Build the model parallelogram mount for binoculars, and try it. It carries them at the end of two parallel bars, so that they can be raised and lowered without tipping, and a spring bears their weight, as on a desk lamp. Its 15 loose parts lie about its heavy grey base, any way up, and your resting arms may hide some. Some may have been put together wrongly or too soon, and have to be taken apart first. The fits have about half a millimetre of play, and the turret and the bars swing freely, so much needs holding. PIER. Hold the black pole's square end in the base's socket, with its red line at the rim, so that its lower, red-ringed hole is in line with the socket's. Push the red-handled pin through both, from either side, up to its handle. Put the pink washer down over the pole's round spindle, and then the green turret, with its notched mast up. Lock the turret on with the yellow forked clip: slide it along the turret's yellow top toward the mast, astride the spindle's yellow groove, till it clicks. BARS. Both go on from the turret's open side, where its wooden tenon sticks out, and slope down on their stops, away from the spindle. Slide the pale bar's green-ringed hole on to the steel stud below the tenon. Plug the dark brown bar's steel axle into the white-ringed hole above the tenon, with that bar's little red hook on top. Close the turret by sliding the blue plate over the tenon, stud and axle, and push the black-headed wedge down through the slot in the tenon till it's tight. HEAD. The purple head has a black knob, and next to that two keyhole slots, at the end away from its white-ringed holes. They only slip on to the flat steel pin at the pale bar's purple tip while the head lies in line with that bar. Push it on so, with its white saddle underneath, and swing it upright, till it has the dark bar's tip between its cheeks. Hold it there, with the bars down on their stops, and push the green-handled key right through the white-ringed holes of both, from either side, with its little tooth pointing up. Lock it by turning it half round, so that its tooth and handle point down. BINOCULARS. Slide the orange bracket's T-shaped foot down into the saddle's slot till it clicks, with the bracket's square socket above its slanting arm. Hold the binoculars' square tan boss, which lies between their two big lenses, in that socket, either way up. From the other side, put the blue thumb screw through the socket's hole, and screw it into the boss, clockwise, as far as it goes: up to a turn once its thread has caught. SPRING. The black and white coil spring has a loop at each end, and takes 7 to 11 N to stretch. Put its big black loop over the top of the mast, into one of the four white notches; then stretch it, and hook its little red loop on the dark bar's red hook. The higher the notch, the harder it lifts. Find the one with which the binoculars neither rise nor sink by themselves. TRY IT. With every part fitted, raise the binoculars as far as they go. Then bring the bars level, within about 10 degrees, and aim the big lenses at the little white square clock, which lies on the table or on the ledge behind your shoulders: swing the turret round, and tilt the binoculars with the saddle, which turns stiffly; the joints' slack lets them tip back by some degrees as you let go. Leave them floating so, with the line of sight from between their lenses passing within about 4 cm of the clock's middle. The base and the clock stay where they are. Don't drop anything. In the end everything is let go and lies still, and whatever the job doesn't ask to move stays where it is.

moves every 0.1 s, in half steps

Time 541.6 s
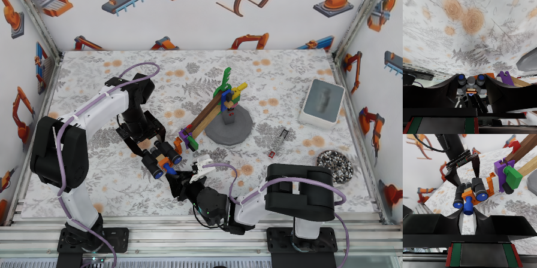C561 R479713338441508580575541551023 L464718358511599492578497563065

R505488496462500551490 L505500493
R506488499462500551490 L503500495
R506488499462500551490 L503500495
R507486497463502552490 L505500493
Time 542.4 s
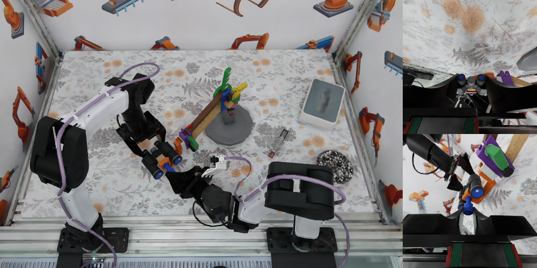C561 R479712338441510580554579530023 L464718358512599491578497563065

R506488502462504554490
R508488503462504554490
R508488503462504554490
R508490503462504554490
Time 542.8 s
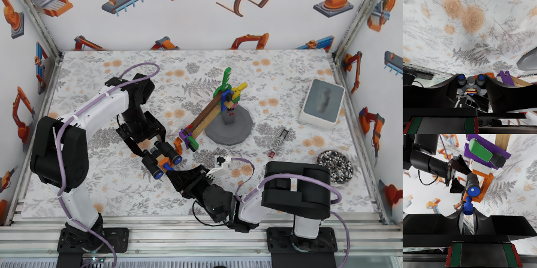C561 R479712338441511580534593513023 L464718357512599491578497563065

R509490504462506554490
R509490504463506552490
R509490504463506552490
R511490505463506552490
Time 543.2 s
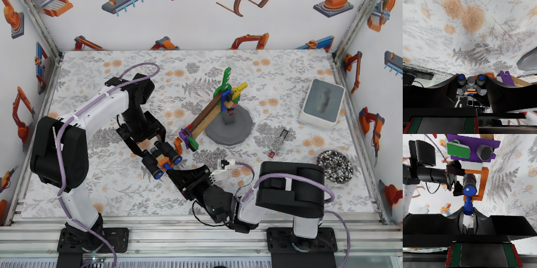C561 R479712338441511580515599497023 L464718357512599491578497563065

R511492505463506552490
R511498505470504543490
R511504505475504532490
R511504505482502522490
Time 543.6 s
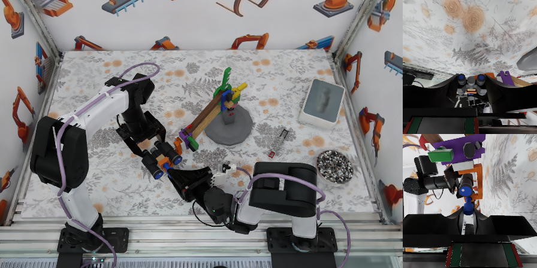C561 R479712338441511580498599485023 L464718357512599491578497563065

R511504505488502514490
R511504505491502509490
R509504504493502507490
R511504505494502505490
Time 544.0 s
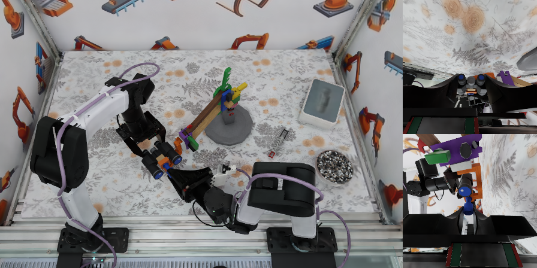C561 R479712338441511580495598483023 L464718357512599491578497563065

R511504505494502505490
R511504505495502504490
R511504505495500504490
R511504505495500504490
R509504504495502504490
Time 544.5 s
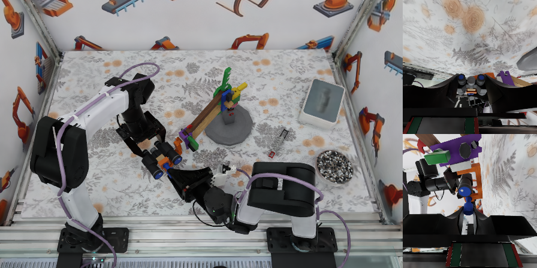C561 R479712338441511580494598482023 L464718357512599491578497563065

R509504504495502504490
R509504504495502504490
R509504504495502504490
R511504505495502504490
R506502502497500500490
R501502498500500500490
R501502498498498499514
R500502500495498497513
R500502500495498497512
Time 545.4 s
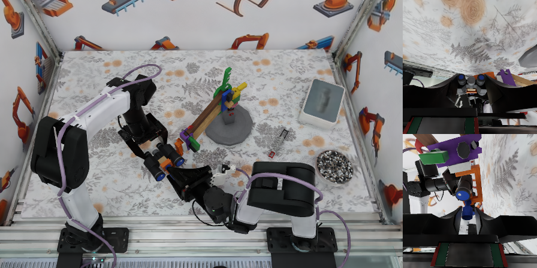C561 R478711338440510580493598482035 L466717354515598487578497562065

R504506498496498495500 L488506514507498505490
R506508495508496479500 L479510527510496507490
R508506496521494463500 L480510525510498507490
R508506496539492437500 L480510525510498507490
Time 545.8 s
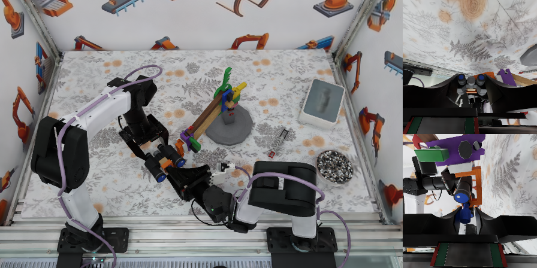C561 R478711338440511579501599488035 L466717354515598486578497562065

R508506496556490417500 L484510523510498507490
R508508496568488399500 L489508516508500506490
R509514497576486387500 L493506510507502505490
R511520495580486378500 L495504507
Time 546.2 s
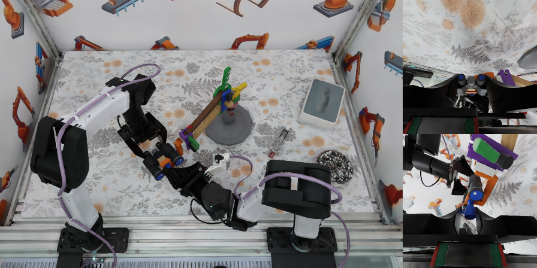C561 R478711339440510580541589520035 L465718356513599489578497563065

R512518494583484375500 L497504505
R515516493585486374500 L498502503
R517516490585486374500
R516518487585484371500
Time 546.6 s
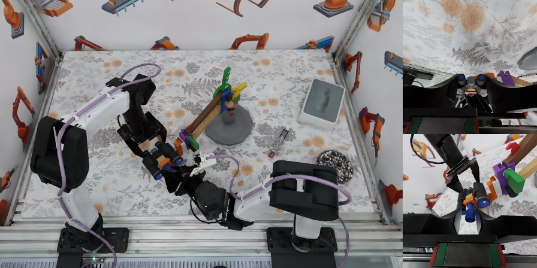C561 R478710341441508581575542550036 L464718357512599491578496562065

R518522488584484369500
R519528487580484371500 L502498497
R522534486577486373500 L503498495
R522540489566488385500 L503498495
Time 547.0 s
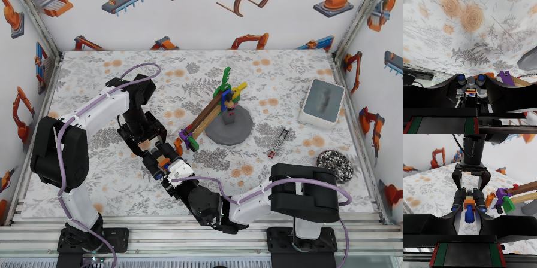C561 R477708340439507579577479561036 L464718357512599491578496562065

R522540493558492399500 L502498497
R521530498539496430500 L502498497
R519522497522500454500 L501498496
R515516496512502472500 L501498496
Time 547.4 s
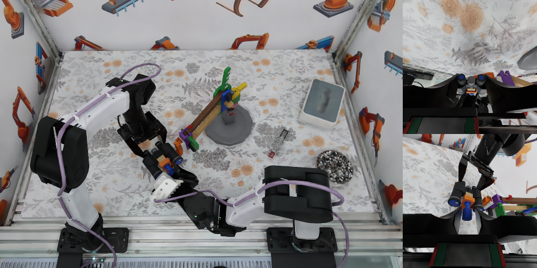C561 R478710340439510579564447556036 L465718357512599491578496562065

R513516495507502480500
R513518492501502484500
R513520492500500486500
R512518494501500488500
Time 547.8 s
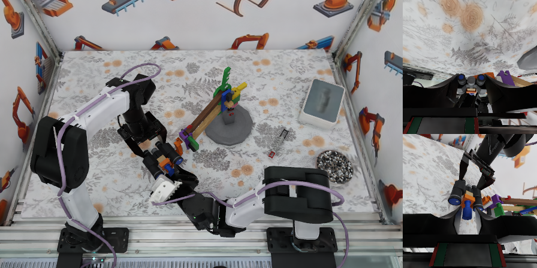C561 R479711339440511579561443555036 L465718357512599491578496562065

R509512497500502493500
R508510499
R507508497
R506506499
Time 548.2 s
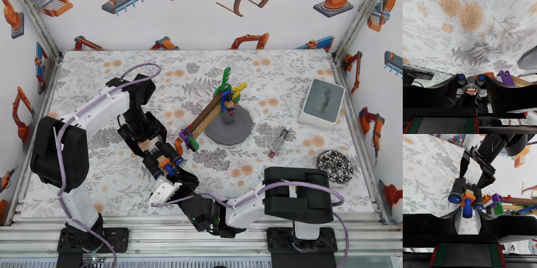C561 R480712339441512580560441554036 L465718357512599491578496562065

R506504499
R503504500
R503504500
hold
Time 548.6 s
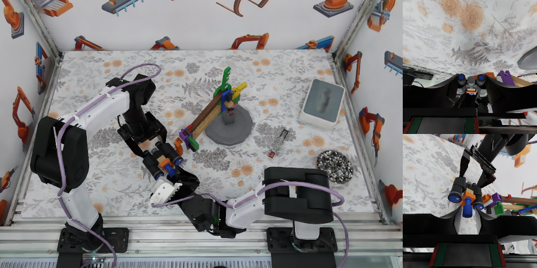C561 R480712339441513580560441554036 L465718357512599491578496562065

hold
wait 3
R501500496
R500502493501500498500
R500502493501500498464
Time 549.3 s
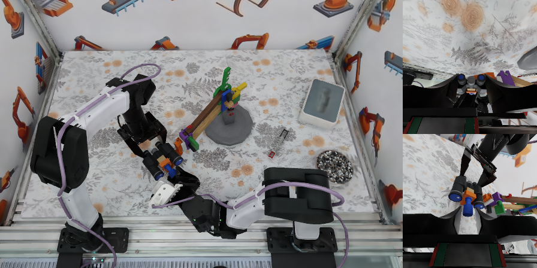C561 R480713338441513579559440554030 L465718357512599490578496562065

R501500496500500500464
R502500501500502500476
R502502501500500500477
R502500501500500500477
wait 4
R500500500492502511490
R500500500484504523490
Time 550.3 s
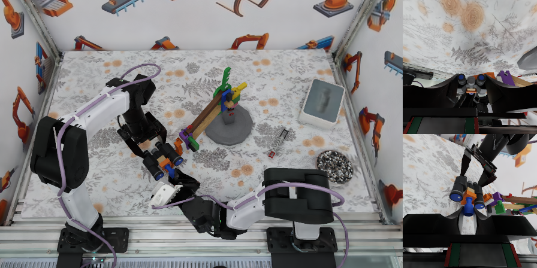C561 R480713338441513579560442554024 L465718357512599490578496562065

R500500500474506533490
R500500500470506540490
R498500499467504543490
R498500499467504543490
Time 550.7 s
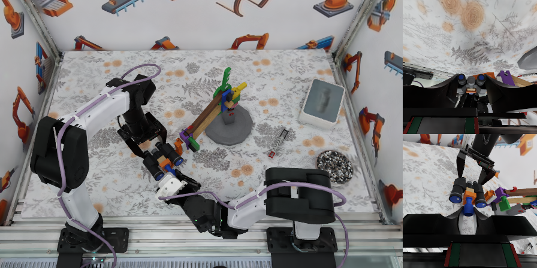C561 R480713338441512580571460558024 L465718357513599490578496562065

R498500499465504544490
R498500499464504545490
R498500499464504545490
R498500499464504545490
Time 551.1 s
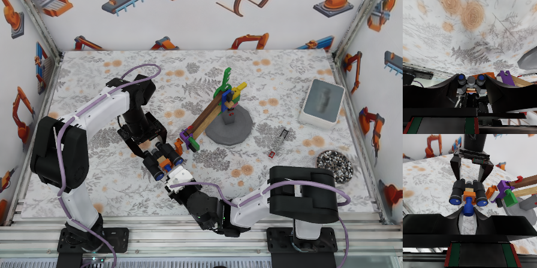C561 R480713338441512580578484560024 L465718357513599490578496562065

R498500499464504545490
R498500499464504545490
R498500499464504545490
R500500497465504546490
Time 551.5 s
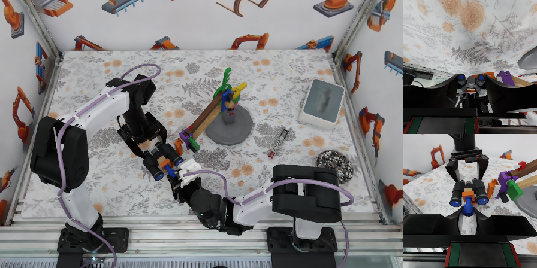C561 R480713338441513580581508558024 L465718357512599490578496562065

R500500497465504546490
R498498496464504548490
R497498498462504547490
R497498498462504547490
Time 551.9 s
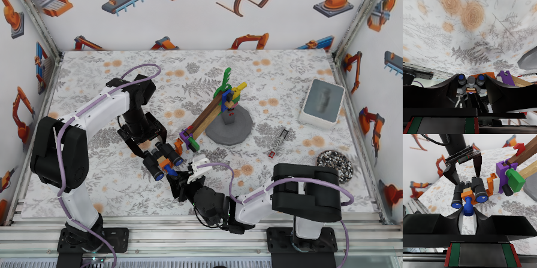C561 R480714338441512580578533553024 L465718357512599490578496562065

R497498498462504547490
R498498496464504548490
R498496496464506548490
R497496498463506550490
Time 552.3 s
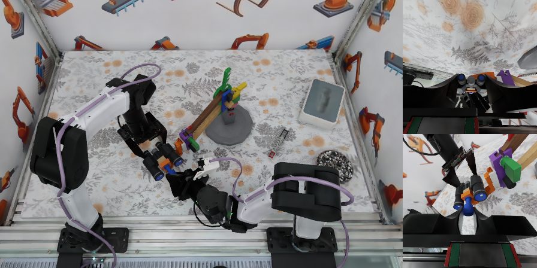C561 R480714338441513580571555544024 L465718357512599491578496562065

R497498498461506549490
R497498498463506550490
R496498499463506550490
R496498499462506551490
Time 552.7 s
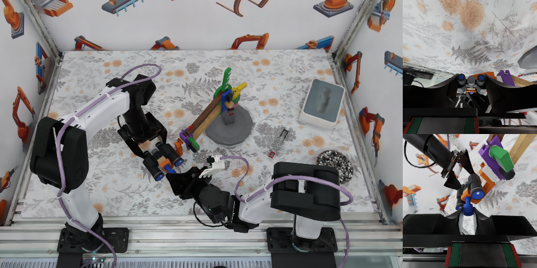C561 R480713337441513580560573533024 L465718356513599490578496562065

R494498501462506551490 L499502504
R494498501462506551490 L498502503
R494498501461506553490 L498502503
R493498500461506553490 L498502503
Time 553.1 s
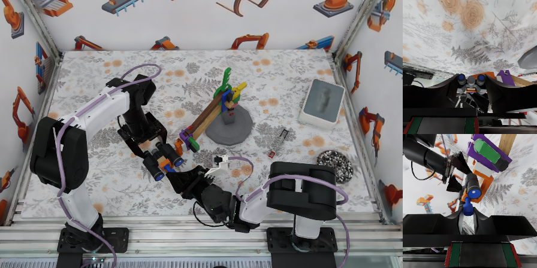C561 R480713337441513580545587519024 L465718356513599490578496562065

R493500500469504541490 L498502503
R493498500477502530490
R494498498482500522490
R496500499486500517490
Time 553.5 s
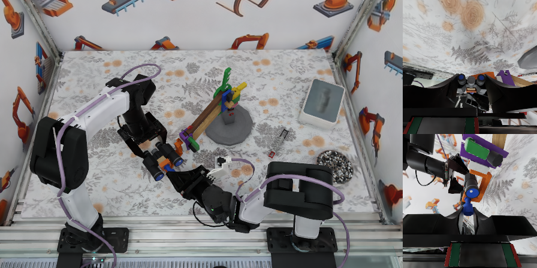C561 R480713337441513580537592513024 L465718356513599490578496562065

R496500499489500516490
R496500499489500516490
R496500499490500515490
R496500499490500510490
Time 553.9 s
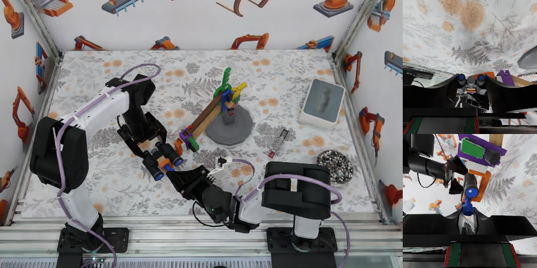C561 R479713338441513580534594510025 L465718356513599490578496562065

R497500500494498505490
hold
hold
hold
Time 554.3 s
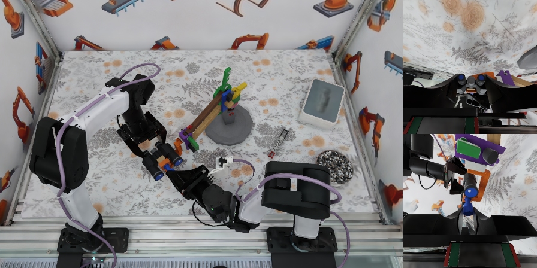C561 R479713338441513580530595507025 L464718357513599490578496562065

hold
hold
R498500499493502510490
R498500499485502521490
R498500499475504532490
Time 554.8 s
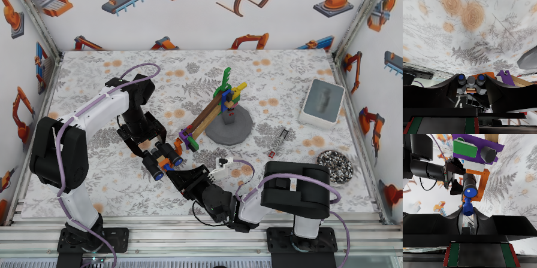C561 R479713338441513579526597503025 L464718357513599490578496562065

R498500499471506538490
R500500500471506541490
R501500498470506543490
R503500500479504530490
